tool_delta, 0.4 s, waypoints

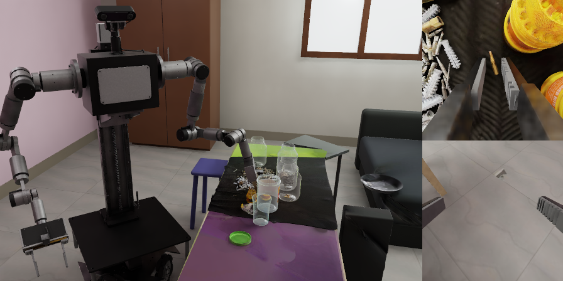R -582 908 1118, 40 64 -66, -86 1 -51, 92. L 221 846 1598, 28 96 -2, -6 0 -100, 16. Base. Camera 860, 0 34 94, 100 0 0

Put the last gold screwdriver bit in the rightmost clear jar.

R500500500 L500498500500500500484 B500500500
